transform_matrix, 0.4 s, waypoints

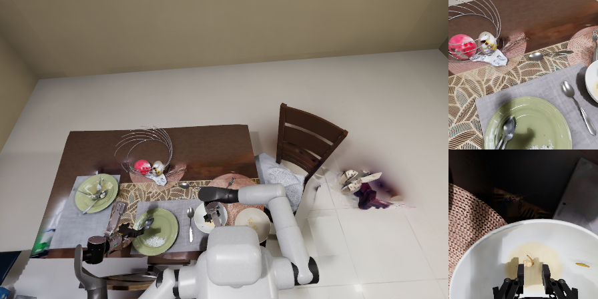R 330 90 55, -10 1 -100, -33 94 4, 23. L 255 438 281, 53 -21 -82, -36 -93 1, 71. Camera -82 22 1373, 55 -2 -83, -8 -100 -3
right matrix: -0.939 -0.329 -0.099 0.330 -0.331 0.944 0.006 0.090 0.092 0.038 -0.995 0.055; gripper: 0.023
left matrix: 0.768 -0.361 0.530 0.255 -0.293 -0.933 -0.210 0.438 0.570 0.006 -0.822 0.281; gripper: 0.071

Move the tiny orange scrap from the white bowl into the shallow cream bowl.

right matrix: -0.942 -0.332 -0.042 0.335 -0.332 0.943 0.002 0.088 0.039 0.016 -0.999 0.046; gripper: 0.021
